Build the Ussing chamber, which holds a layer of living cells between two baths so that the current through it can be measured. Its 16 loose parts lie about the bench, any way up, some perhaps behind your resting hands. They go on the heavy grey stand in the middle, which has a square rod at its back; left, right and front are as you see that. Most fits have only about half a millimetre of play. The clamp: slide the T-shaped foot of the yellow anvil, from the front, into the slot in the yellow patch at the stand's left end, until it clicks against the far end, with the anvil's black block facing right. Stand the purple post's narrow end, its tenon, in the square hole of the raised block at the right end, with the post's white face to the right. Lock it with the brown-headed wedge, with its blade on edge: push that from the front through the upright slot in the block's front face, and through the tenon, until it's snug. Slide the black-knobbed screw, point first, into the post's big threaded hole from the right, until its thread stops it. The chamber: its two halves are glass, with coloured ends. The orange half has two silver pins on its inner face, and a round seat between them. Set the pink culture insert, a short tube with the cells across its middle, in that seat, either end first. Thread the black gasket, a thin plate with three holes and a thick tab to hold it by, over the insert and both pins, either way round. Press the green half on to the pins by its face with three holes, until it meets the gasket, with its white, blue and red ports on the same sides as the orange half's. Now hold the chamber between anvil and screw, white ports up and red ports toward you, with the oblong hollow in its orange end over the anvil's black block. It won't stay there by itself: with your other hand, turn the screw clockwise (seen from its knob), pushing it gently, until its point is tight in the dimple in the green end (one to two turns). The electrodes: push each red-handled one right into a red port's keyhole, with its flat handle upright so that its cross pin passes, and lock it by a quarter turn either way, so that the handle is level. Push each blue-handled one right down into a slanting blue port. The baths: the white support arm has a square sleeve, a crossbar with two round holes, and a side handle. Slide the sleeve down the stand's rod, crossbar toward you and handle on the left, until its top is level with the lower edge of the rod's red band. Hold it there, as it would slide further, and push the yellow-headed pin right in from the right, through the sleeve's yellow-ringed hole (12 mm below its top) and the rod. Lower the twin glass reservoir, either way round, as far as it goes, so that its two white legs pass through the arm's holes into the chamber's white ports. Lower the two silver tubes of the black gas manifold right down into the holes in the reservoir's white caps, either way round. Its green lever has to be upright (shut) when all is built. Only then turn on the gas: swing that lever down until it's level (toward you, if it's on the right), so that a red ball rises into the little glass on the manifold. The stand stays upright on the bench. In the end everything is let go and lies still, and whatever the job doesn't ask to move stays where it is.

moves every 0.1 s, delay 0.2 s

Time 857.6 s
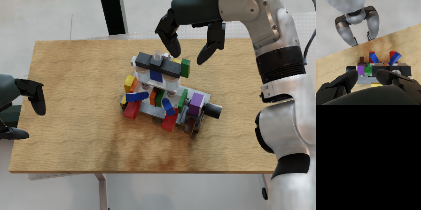C563 R508625332484587453407502536030e541610297 L439640318553581474542501591037e421609258

L489500510491494499500
L493499505496496501500
L496498503
L496497501
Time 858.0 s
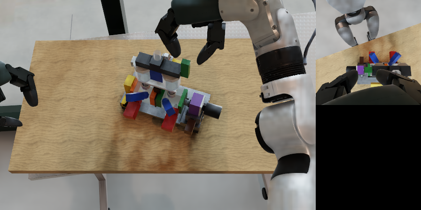C563 R508625332484587453407502536030e541610297 L436641322558574467536513592037e422615264

L497497501
L498497501
L498497501
L498497501
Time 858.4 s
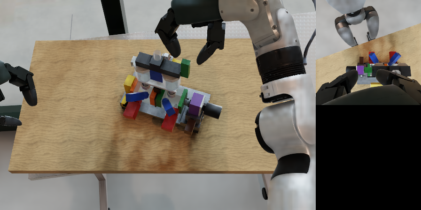C563 R508625332483587453407502536030e541610297 L435641322558574467536514592037e422615265

L499497501
L499498501
hold
hold
hold
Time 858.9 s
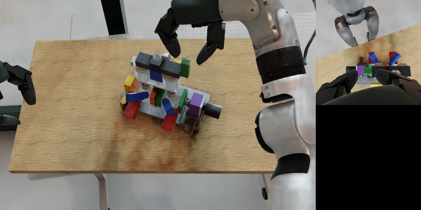C563 R508625332483587453407502536030e541610297 L435641322558575468535513593037e422615264

hold
L501500500504502501508
L502501500509504503508
L508504499518507506507
L514507498525511508506
L521508498529514510505
L525509499531515510505
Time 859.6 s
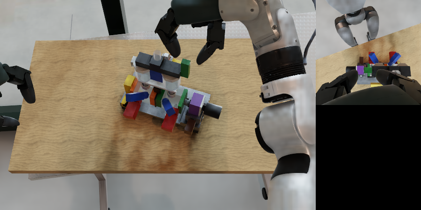C563 R508625332483587453407502536030e541610297 L436641322551584479539499592040e421613261

L526511499532515510505
L526513498532514510505
L526515498531513511505
L526516498531512512505
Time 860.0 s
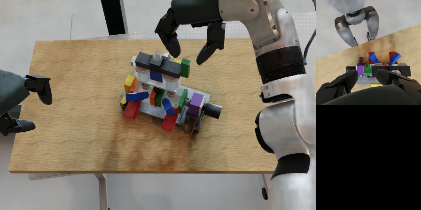C563 R508625332483587453407502536030e541610297 L444643322538592508556471578040e421610257

L526516498531513512505
L527516497532514511505
L527516497532514511500
L527516497532513512500
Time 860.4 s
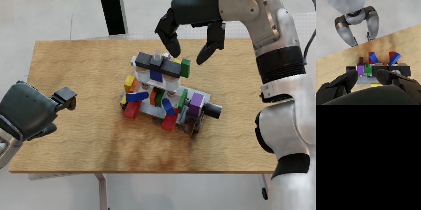C563 R508625332483587453407502536030e541610297 L454647321530588537571453553041e421613256

L526515498532512512500
L526515498532512512500
L525516498532513512500
L523517498532512513500
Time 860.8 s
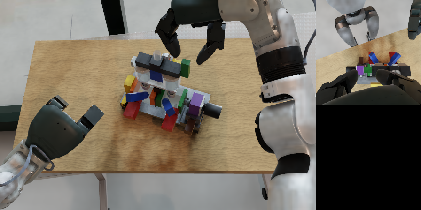C563 R508625332483587453407502536030e541610297 L464651321528571565583448521041e421624258

L523517499532512513500
L524516500532513513500
L523515502531513513500
L521516502531513513500e521530511
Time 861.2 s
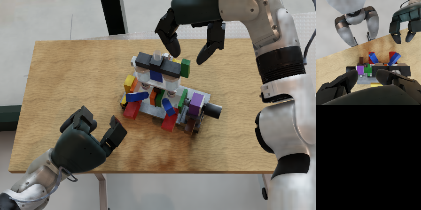C563 R508625332483587453407502536030e541610297 L473656321531544584590458489041e425637261

L516514505525511510500e520523513
L512511508520508508500
L507506509511504505500
L507507505504503503500
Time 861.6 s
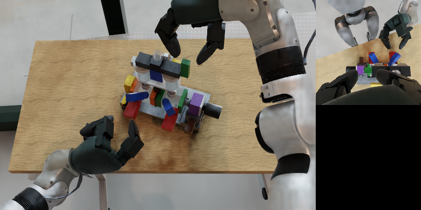C563 R508625332483587453407502536030e541610297 L479660323537519591592477467041e431646266

L505505501
L506504498
L506503496
L506502496
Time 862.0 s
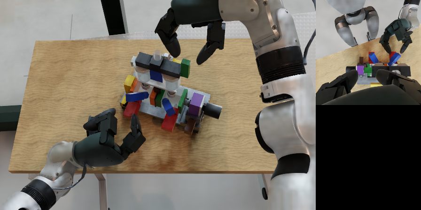C563 R508625332483587453407502536030e541610297 L479662325538516591592481465041e434647269

L506502496
L506502496
L504501497
L503500497
